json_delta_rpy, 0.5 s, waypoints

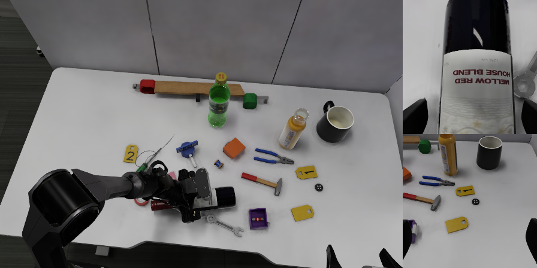R 115 -312 246, 88 3 -48, 4 -100 1, 99. L 248 30 32, 12 -48 -87, -97 -24 0, 86. Camera -4 -7 938, 46 5 -89, 12 -99 0

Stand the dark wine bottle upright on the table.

{"left": {"position": {"x": -0.4, "y": -0.5, "z": 0.1}, "rotation": {"roll": 0.0, "pitch": -0.1, "yaw": 0.0}, "grip": 0.49}}
